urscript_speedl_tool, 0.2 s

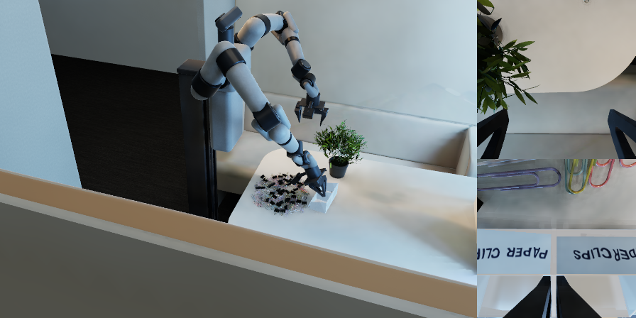R 346 1212 1518, 43 87 -24, 47 1 88, 3. L 310 1024 1785, -1 100 3, -95 -2 31, 89. Base. Camera 1248, 0 56 83, 100 0 0

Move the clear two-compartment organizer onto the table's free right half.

speedl(in_tool([-0.009, -0.004, -0.011, 0.01, -0.01, 0.00]), a=5) # right
rq_move(255) # right
speedl(in_tool([0.000, 0.000, 0.000, 0.00, 0.00, 0.00]), a=5) # left
rq_move(2) # left
set_base([0.000, 0.000, 0.00])
